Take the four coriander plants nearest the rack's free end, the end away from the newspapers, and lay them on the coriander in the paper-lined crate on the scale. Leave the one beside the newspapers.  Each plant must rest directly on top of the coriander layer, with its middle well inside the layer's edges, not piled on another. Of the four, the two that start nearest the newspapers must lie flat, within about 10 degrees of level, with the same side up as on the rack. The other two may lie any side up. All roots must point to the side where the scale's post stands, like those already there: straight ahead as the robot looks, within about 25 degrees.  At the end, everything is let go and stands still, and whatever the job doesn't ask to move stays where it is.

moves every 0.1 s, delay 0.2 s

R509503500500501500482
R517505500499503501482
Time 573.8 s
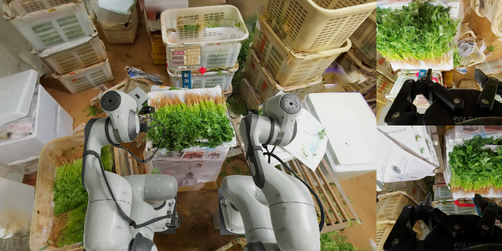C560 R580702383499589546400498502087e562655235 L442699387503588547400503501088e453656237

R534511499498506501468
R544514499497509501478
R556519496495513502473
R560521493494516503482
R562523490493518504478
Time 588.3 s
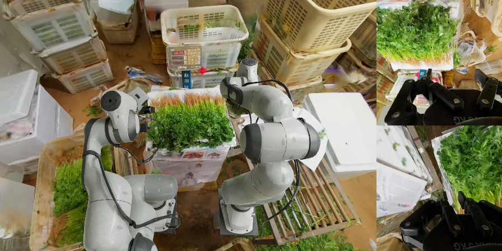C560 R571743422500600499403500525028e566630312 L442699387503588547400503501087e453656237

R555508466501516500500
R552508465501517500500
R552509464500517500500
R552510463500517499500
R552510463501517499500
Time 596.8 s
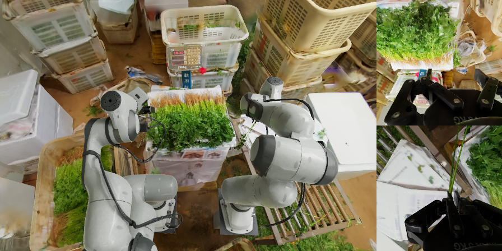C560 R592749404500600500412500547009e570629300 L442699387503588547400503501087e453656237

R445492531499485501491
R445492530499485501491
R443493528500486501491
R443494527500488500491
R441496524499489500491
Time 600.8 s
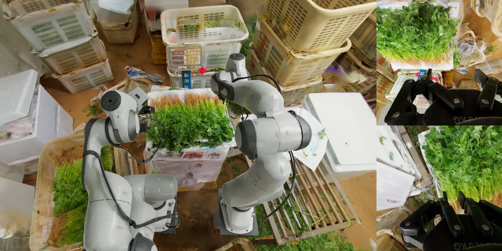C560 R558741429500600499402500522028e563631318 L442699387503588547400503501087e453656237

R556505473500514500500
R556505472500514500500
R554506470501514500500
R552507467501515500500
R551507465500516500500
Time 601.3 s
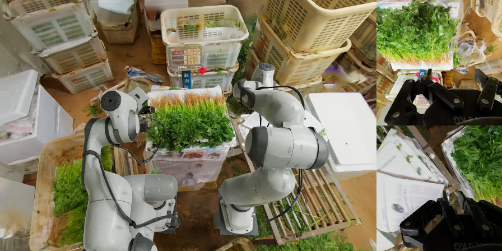C560 R589744414500600499412500547028e569629307 L442699387503588547400503501087e453656237

R551507465500516500500
R549508463500515500500
R548508461501516500500
R546508459501516500500
R545509458500516500500
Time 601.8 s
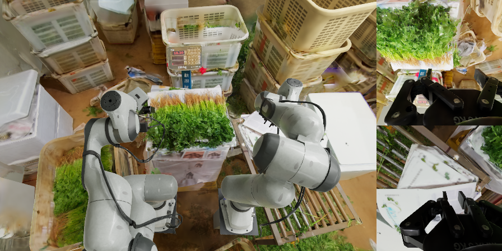C560 R616748394500600500430500572028e572629296 L442699387503588547400503501087e453656237

R543510456500517500500
R542510455500516499500
R539511453500516500500
R538511452500516500500
R537511451501515500500
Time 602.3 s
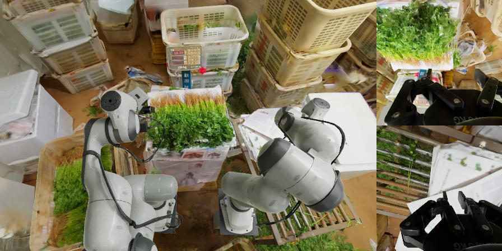C560 R638752369500600500457500590028e573629289 L442699387503588547400503501087e453656237

R536512450500516499500
R533512449500515500500
R533512449500514500500
R532513448500514500500
R531514446500514500500
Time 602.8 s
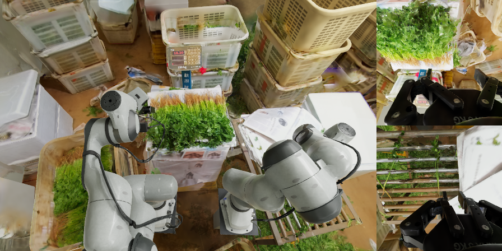C560 R656758341500600500486500599028e573629285 L442699387503588547400503501087e453656237

R528514446500513500500
R528513446500513500500
R526513446500512500500
R525514445500511500500
R523516444501510500500
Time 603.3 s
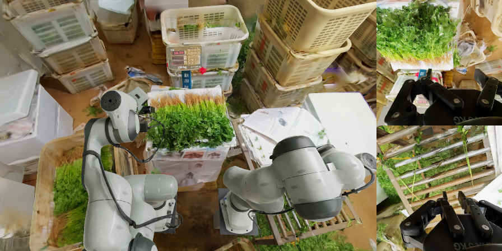C560 R670765311500600500513500599028e579630289 L442699387503588547400503501087e453656237

R522517443501509500500
R520522450500507500500
R518526457500506500500
R513530472500504500500
R509529481
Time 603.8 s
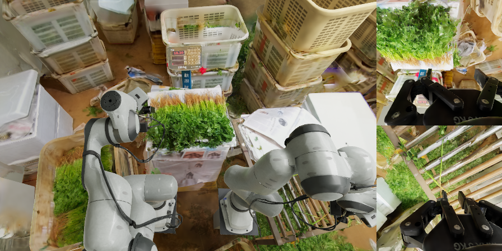C560 R679773283500600500529500596028e590632299 L442699387503588547400503501087e453656237

R505522493
R503516497
R502507500
R502502499
hold
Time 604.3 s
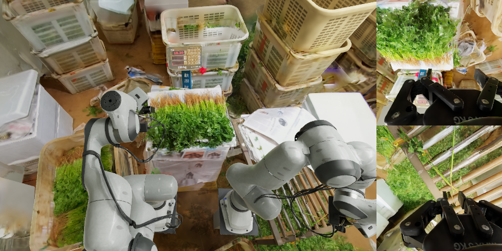C560 R682786274499600500532501595028e605640309 L442699387503588547400503501087e453656237

hold
hold
hold
R494505503500500499489
R487510507500499500489
R480520511500496500492
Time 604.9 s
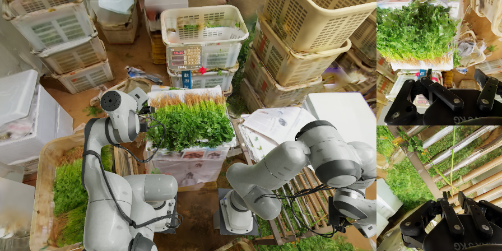C560 R682786274499600500532500595027e606641309 L442699387503588547400503501087e453656237

R478525512500495499500
R484528507500497499500
R490527504
R499519502
R501513501
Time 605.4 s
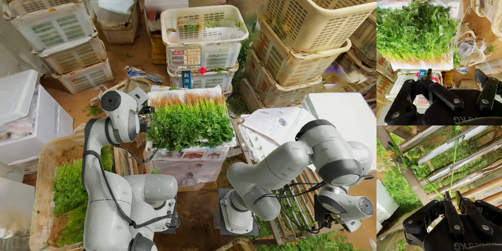C560 R673798279499600500527500596017e609643311 L442699387503588547400503501087e453656237

R501508500
R501507500
R501507499
R502506500
R501503499500500499483
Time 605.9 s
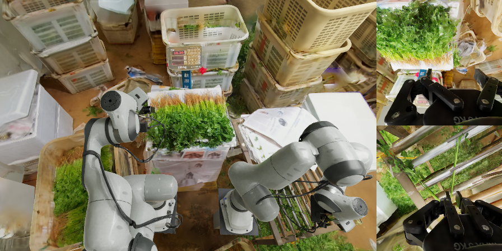C560 R673804280499600500527500596017e614647312 L442699387503588547400503501087e453656237

R501501499500500499483
R500500499500500500486
R500500500500500500495
hold
hold
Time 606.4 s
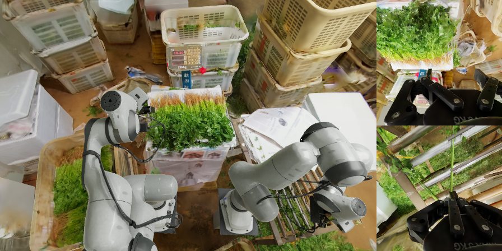C560 R673805280500600501527499596002e615647311 L442699387503588547400503501087e453656237

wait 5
R500495500
R500490500
R499481501
R498477501
R498480500
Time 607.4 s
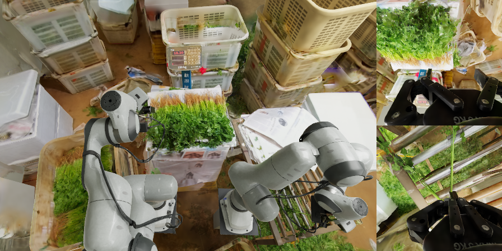C560 R674802280500600500527500596002e613646311 L442699387503588547400503501087e453656237

R497486499
R497494499
R498498501
hold
hold
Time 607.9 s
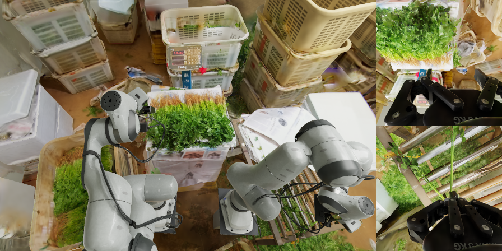C560 R673795280500600501527499596002e606641310 L442699387503588547400503501087e453656237

hold
R499491501
R499483502
R495469513500498500498
R490462521
R484461538500495500498
R480465547500491500498
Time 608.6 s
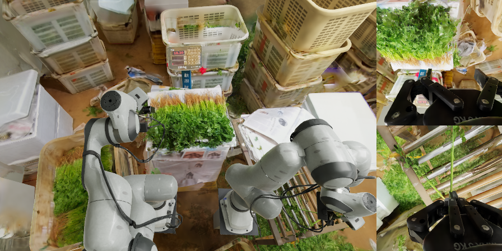C560 R673786283500600500525500597002e598637306 L442699387503588547400503501087e453656237

R478472553500490500498
R478476554500490500498
R478482557499489500498
R477486556499488500498
R474487557500487500498
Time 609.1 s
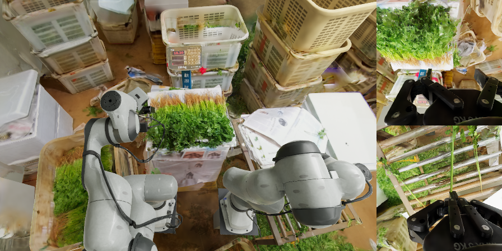C560 R663771310500600501508499600002e577630284 L442699387503588547400503501087e453656237

R473486555500487500498
R471486553500486500498
R470487554500485500498
R468487553500485501498
R467487553500485501498
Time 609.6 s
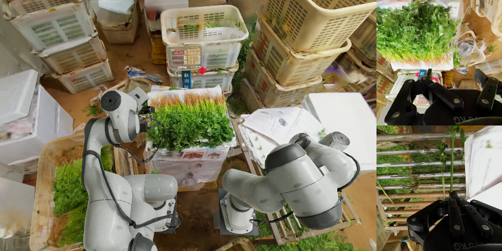C560 R652764338500600500484500599002e574630282 L442699387503588547400503501087e453656237

R465486552500484501498
R464487550500484500498
R462488548500484500498
R461489548500483501498
R458490547500483501498
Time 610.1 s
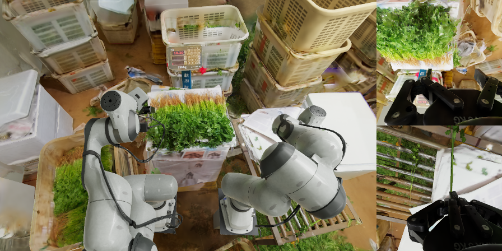C560 R634758366500600500455500589002e574629286 L442699387503588547400503501087e453656237

R458489546500483501498
R455490544500483501498
R454490542500483501498
R452491540500484500498
R450491539500484500498
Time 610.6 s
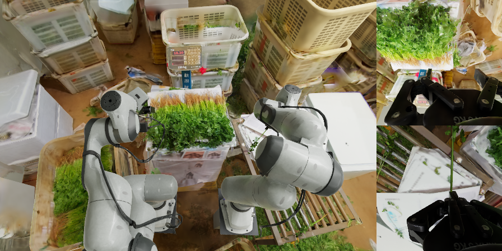C560 R610752394500600500426500567002e573629296 L442699387503588547400503501087e453656237

R449491536500484501498
R448492534499485501498
R446493532499485501498
R444493531500485500498
R444494528500486501498
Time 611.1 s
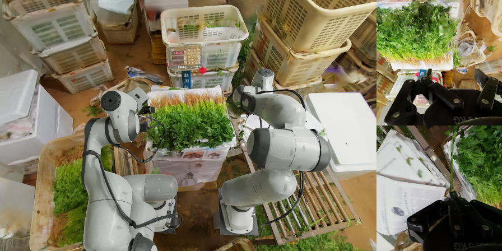C560 R583747414500600500409500541002e569629307 L442699387503588547400503501087e453656237

R443494525500487501498
R441494523499487501498
R440495522499488500498
R439495519500489500498
R440496517500490501498
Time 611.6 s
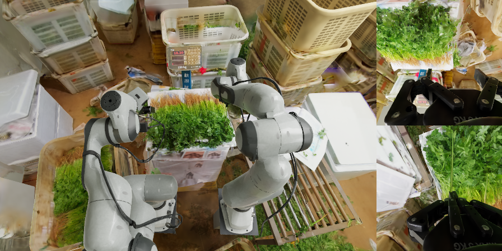C560 R553745429500600500401500516002e562632319 L442699387503588547400503501087e453656237

R439497513499491501498
R438497512499492500498
R436501510500496500498
R437504507
R443511507
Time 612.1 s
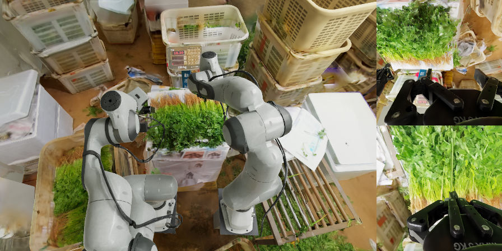C560 R520743437500600500400500499002e553637330 L442699387503588547400503501087e453656237

R446516507
R457523506
R465526505
R480526505
R488525503
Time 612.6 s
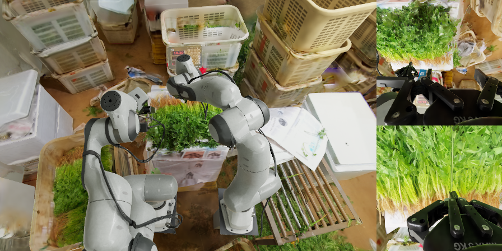C560 R492752441500600500400500499002e543645340 L442699387503588547400503501087e453656237

R496518502
R498513501
R499508501
R499507500
R499504501
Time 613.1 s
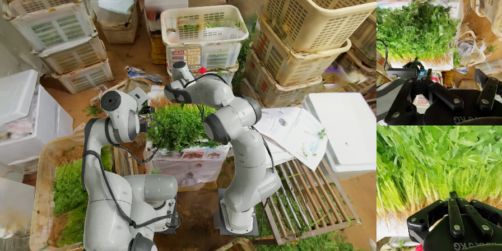C560 R488763442500600500400500499002e539650344 L442699387503588547400503501087e453656237

hold
hold
hold
R499500500500500500526
R499499500500500500526
R500498500500500500523
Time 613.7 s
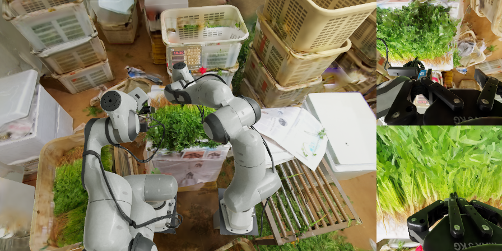C560 R488764442500600500400500499003e539650345 L442699387503588547400503501087e453656237

R500497500500500500515
R501489500500500500506
R502480499
R513467497
R522461495
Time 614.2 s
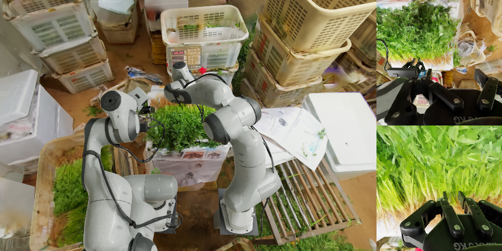C560 R487761442500600500400500499028e540649344 L442699387503588547400503501087e453656237

R541464493
R553470490499501500500
R561482489499503501500
R561488488500504501500
R561495488500505501500
